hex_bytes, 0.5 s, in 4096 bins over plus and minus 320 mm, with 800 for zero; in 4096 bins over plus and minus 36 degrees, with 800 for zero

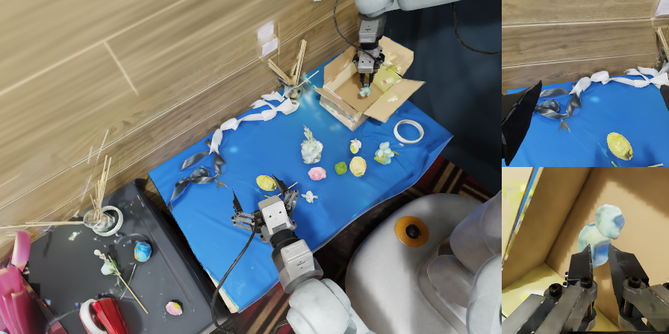R 337 808 684, 16 96 -23, -93 23 30, 14. L -36 620 261, -38 27 88, 92 1 39, 92. Camera 897, -6 90 44, 100 6 0

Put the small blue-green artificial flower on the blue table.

7FF7FF71A800800800FFF800800800800800800000
